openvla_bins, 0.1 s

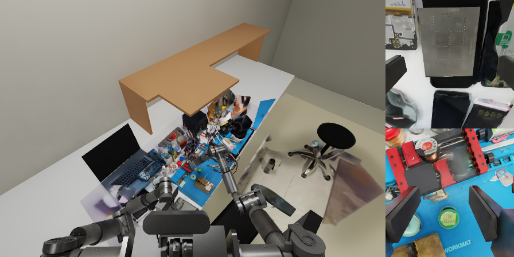R 30 241 1333, -24 37 90, 81 -43 39, 43. L -141 465 1123, -3 71 70, -48 60 -64, 79. Camera 1220, 0 -69 -73

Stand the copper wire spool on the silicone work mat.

117 120 130 128 127 127 152 128 128 128 128 128 128 255
